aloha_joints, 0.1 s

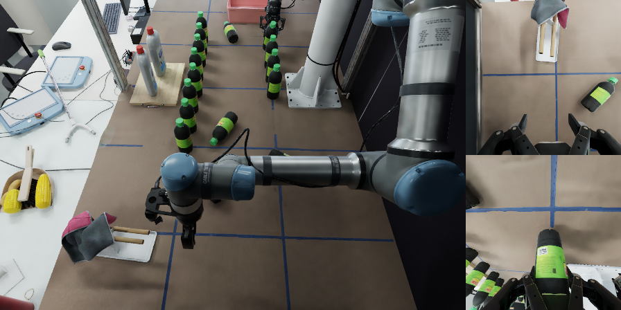R joints 12 -111 118 -18 97 177, 205 -307 121, 8 57 -81, -100 4 -7, 66. L joints -91 -91 -88 -93 -135 1, 505 852 214, 2 2 -100, -2 -100 -2, 88. Camera 381 1143 993, 2 -58 -81, -100 -2 0
[-1.594, -1.585, -1.540, -1.615, -2.359, 0.013, 1.00, 0.215, -1.939, 2.060, -0.307, 1.691, 3.091, 0.75]

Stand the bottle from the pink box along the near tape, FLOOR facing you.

[-1.594, -1.585, -1.540, -1.615, -2.359, 0.013, 1.00, 0.228, -1.861, 1.851, 0.020, 1.734, 3.154, 0.29]
